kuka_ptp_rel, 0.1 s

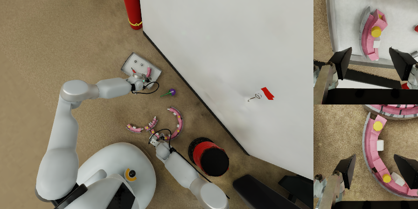R joints 19 83 -109 88 61 -30 0, 270 23 92, -3 17 -99, 98 22 1, 65. L joints 10 -42 52 -62 67 -12 32, 513 443 86, 37 19 -91, -45 89 0, 65. Camera 382 164 1267, 4 5 -100, 76 -65 0

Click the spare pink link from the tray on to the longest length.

R: PTP_REL {A1 -0.75, A2 0.62, A3 -0.31, A4 -1.28, A5 -0.51, A6 0.52, A7 -0.45}
R: GRIP(65.8)
L: PTP_REL {A1 0.11, A2 -0.80, A3 0.25, A4 1.81, A5 0.51, A6 -0.05, A7 -1.75}
L: GRIP(66.1)
